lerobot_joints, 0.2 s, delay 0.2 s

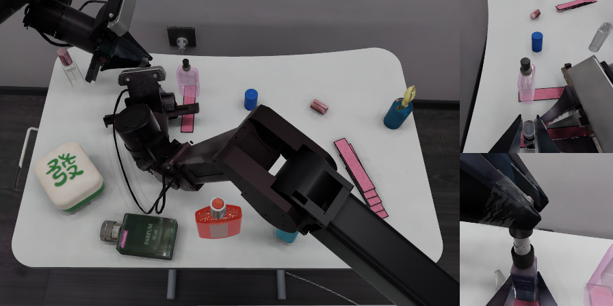R joints 54 164 107 39 44 11, 477 140 25, 96 13 -25, 14 -99 2, 18. L joints -1 153 130 -73 57 98, 483 142 101, -10 -84 -53, -99 11 1, 13. Camera -5 -5 691, 45 -1 -89, 0 -100 1
{"right_j1.pos": 54.2, "right_j2.pos": 163.6, "right_j3.pos": 106.5, "right_j4.pos": 38.9, "right_j5.pos": 44.3, "right_j6.pos": 11.2, "right_grip.pos": 21, "left_j1.pos": -1.4, "left_j2.pos": 152.5, "left_j3.pos": 130.5, "left_j4.pos": -72.6, "left_j5.pos": 57.2, "left_j6.pos": 98.2, "left_grip.pos": 14}

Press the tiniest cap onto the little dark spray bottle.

{"right_j1.pos": 54.2, "right_j2.pos": 163.6, "right_j3.pos": 106.5, "right_j4.pos": 38.9, "right_j5.pos": 44.3, "right_j6.pos": 11.2, "right_grip.pos": 6, "left_j1.pos": -1.2, "left_j2.pos": 153.5, "left_j3.pos": 128.2, "left_j4.pos": -69.9, "left_j5.pos": 56.4, "left_j6.pos": 98.1, "left_grip.pos": 0}
